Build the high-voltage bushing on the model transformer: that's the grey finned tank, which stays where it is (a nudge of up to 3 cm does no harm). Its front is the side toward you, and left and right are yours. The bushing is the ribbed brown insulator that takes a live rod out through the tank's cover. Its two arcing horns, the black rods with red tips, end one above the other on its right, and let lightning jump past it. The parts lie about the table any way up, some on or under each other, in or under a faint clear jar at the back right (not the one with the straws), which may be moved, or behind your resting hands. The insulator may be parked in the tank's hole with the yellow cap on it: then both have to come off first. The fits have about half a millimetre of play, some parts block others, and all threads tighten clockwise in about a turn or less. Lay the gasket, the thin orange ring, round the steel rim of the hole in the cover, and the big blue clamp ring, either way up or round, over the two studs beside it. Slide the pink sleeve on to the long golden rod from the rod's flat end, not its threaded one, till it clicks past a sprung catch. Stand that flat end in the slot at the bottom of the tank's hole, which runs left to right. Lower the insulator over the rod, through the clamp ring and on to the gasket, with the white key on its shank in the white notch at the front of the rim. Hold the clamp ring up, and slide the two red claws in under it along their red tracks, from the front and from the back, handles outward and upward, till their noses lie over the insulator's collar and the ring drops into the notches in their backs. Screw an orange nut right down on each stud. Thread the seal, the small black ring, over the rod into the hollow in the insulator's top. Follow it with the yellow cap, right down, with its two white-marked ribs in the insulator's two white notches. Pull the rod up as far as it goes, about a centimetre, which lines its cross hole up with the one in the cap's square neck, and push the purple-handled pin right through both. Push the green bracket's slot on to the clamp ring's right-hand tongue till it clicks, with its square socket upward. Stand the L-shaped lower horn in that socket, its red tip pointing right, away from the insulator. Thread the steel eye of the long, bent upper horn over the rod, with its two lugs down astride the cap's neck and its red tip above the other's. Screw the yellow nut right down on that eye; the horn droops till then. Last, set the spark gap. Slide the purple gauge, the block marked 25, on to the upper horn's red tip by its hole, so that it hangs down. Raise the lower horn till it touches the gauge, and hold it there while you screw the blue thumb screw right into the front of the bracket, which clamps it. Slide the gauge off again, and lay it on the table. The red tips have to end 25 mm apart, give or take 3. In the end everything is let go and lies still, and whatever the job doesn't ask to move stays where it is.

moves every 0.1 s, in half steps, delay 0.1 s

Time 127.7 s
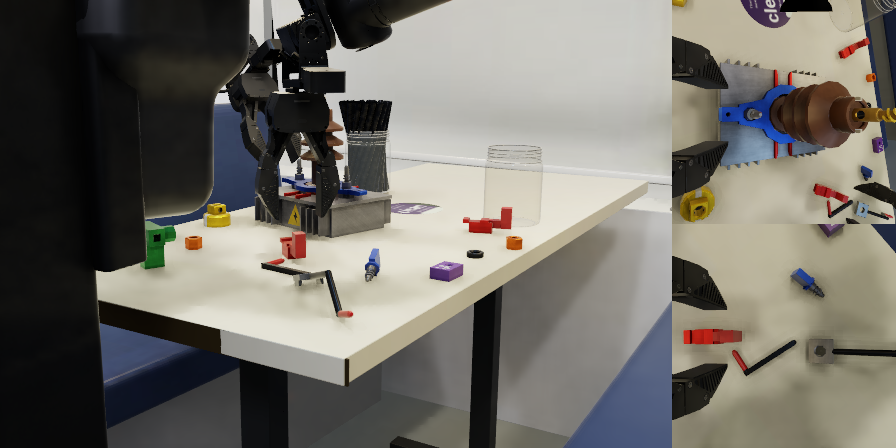C512 R489560535500600501405500468061e556465505 L478551623538582457426500433060e394495593

R500528493500498500475 L508522490500502500478
R502538492499498498479 L510534483500502500481
R499542488497500499482 L514536481498502501481
R499542491497500499491 L513534479498502501490
R497526492 L510520486500500500495
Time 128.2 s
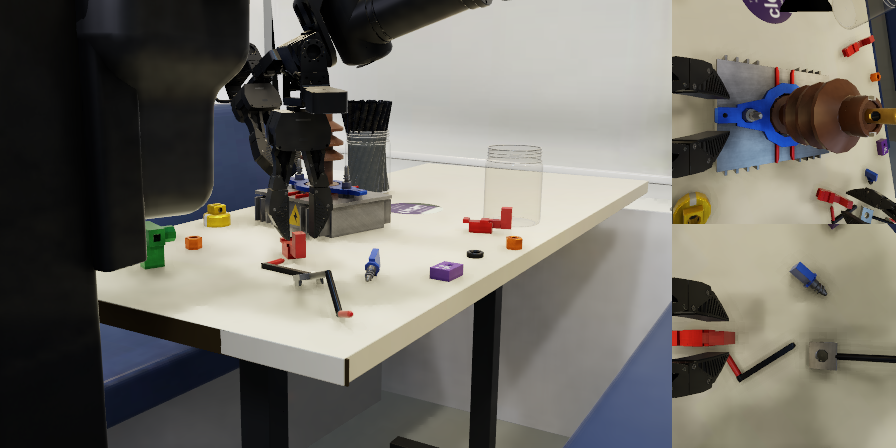C512 R490567535500600501405501467034e556469506 L480556621539582457426500433036e394497593

R497512492 L502510492
R499504496498500501474 L501504497500502500476
R499504496498500501474 L501504497500502500476
R499502496498500501481 L501504497499500503482
R499502496500500500492 L502502496500500500490
